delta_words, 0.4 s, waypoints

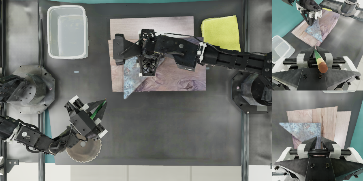R 2 733 118, -27 96 1, -2 -2 100, 15. L -122 673 -47, 58 60 54, 63 9 -77, 4. Camera 857, -2 100 -1, 100 2 0

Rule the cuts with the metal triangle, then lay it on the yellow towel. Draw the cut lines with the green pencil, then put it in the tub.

R right 95 up 36 away 30 ccw 2 close 15 L left 62 up 16 away 64 tipnear 6 ccw 20 tipleft 24 close 4
